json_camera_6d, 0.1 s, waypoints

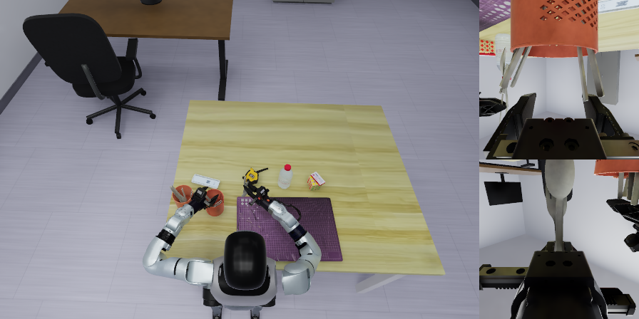R 28 111 1125, -72 -58 38, -69 59 -41, 9. L -120 140 1149, 56 -44 70, -80 -49 33, 55. Camera 1184, 1 -57 -82
{"right": {"position": [0.028, 0.111, 1.125], "rotation": [-0.019, 0.559, 0.829, -0.692, 0.592, -0.415], "gripper": 0.009}, "left": {"position": [-0.120, 0.140, 1.149], "rotation": [-0.199, 0.752, 0.628, -0.804, -0.492, 0.335], "gripper": 0.055}}

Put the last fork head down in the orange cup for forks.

{"right": {"position": [0.028, 0.112, 1.126], "rotation": [-0.014, 0.560, 0.828, -0.690, 0.594, -0.414], "gripper": 0.000}, "left": {"position": [-0.104, 0.127, 1.146], "rotation": [-0.198, 0.748, 0.633, -0.801, -0.496, 0.336], "gripper": 0.056}}
